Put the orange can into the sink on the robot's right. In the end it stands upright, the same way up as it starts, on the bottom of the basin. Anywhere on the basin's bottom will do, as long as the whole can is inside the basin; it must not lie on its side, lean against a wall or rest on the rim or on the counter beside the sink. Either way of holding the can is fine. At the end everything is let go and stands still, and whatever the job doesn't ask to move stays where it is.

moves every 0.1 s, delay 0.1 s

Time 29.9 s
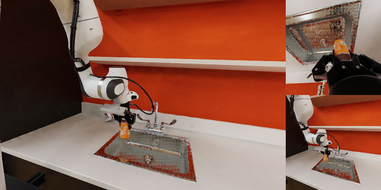C510 R480580417511597522409501542057e435444324

R516534482
R512540488
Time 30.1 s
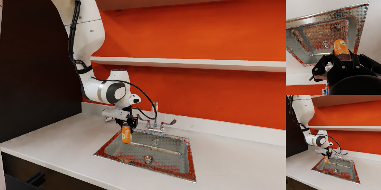C510 R483584413512597522409501542057e437445325

R508545493
R506547497
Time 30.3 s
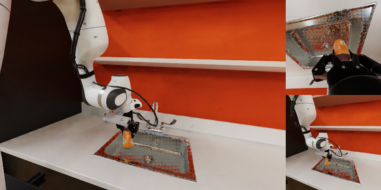C510 R485590411511597523409501542057e440447328

R505547500
R503533504
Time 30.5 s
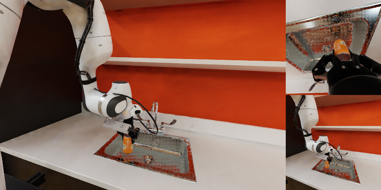C510 R485597409511597523410500543057e444450332

R503529507
R503524509
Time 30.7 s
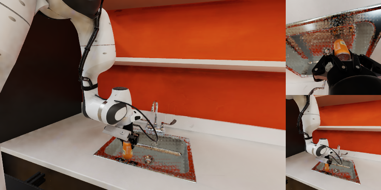C510 R485604408510597523409500542057e447453336

R504518509
R504517508
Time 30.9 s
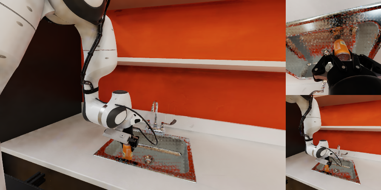C510 R485607408510597523409500542057e449455339

R504516508
R504511507
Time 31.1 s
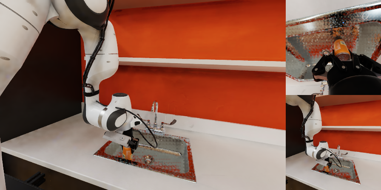C510 R485611408510597523409500542057e450458342

R503510507
R503508507
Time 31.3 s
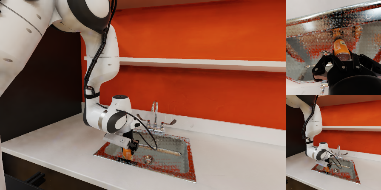C510 R486613409510597523409500542057e451459343

R503506507
R503506507
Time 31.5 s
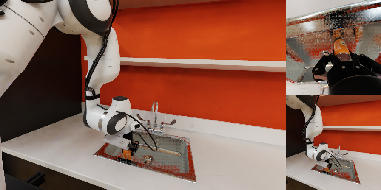C510 R486614409510597523409500542057e452460344

R503507506
R503504506
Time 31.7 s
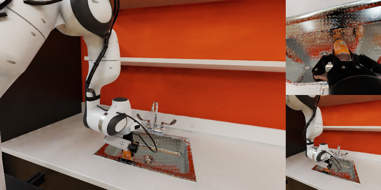C510 R486615409510597523409500542057e452461345

R502505506
R502505506
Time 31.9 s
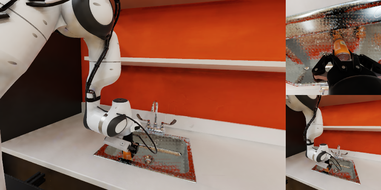C510 R486616409511597523409500542057e452462345

R502505505
R502505504
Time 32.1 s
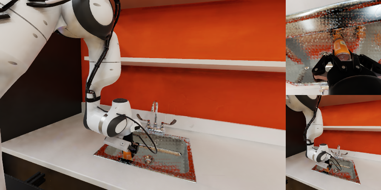C510 R486616409511597523409500542057e452462345

R501505504
R501505504
